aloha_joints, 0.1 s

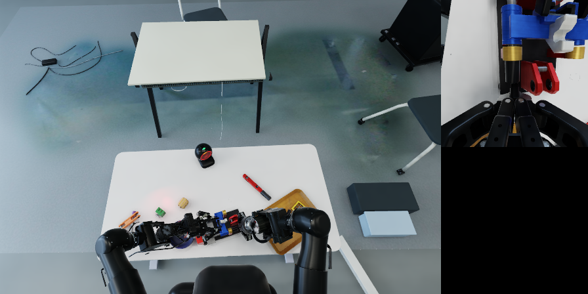R joints 99 -12 -45 96 66 -13 -7, 322 -83 82, 14 27 -95, 94 27 21, 0. L joints -66 28 27 -85 109 21 -7, 337 23 105, 25 -82 -51, -96 -28 -2, 39. Camera 79 -10 1292, 49 1 -87, -1 -100 -2
[-1.151, 0.490, 0.466, -1.484, 1.900, 0.364, -0.114, 0.44, 1.729, -0.218, -0.786, 1.671, 1.158, -0.224, -0.131, 0.00]

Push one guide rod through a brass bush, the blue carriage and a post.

[-1.151, 0.490, 0.466, -1.484, 1.900, 0.364, -0.114, 0.38, 1.726, -0.209, -0.780, 1.672, 1.161, -0.226, -0.127, 0.00]
